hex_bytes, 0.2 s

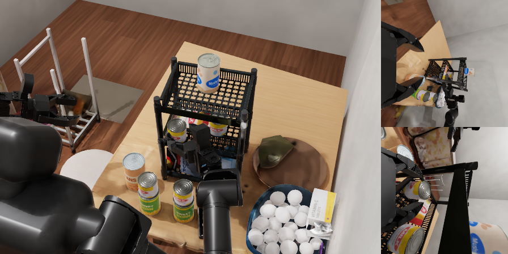R -39 1091 1003, -49 18 85, 87 0 50, 75. L -372 1032 1037, 90 35 27, 29 0 -96, 76. Camera 1337, 0 73 68, 100 0 0

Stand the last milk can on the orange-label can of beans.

7F780588980080080037B80080080080080080030E
